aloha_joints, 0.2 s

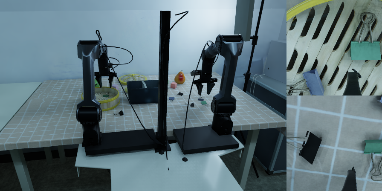R joints -6 93 -57 0 60 -15, 271 -324 75, -2 0 -100, 17 -99 -1, 51. L joints -9 112 -89 -2 66 8, 406 238 101, 9 -3 -100, -27 -96 1, 52. Camera -801 186 565, 90 -13 -41, -14 -99 0
[-0.152, 1.959, -1.549, -0.026, 1.152, 0.147, 0.53, -0.113, 1.630, -0.995, 0.000, 1.051, -0.258, 0.52]

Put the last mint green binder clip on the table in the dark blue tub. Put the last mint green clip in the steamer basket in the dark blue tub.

[-0.151, 1.972, -1.554, -0.008, 1.150, 0.136, 0.53, -0.113, 1.630, -0.995, 0.000, 1.051, -0.258, 0.53]
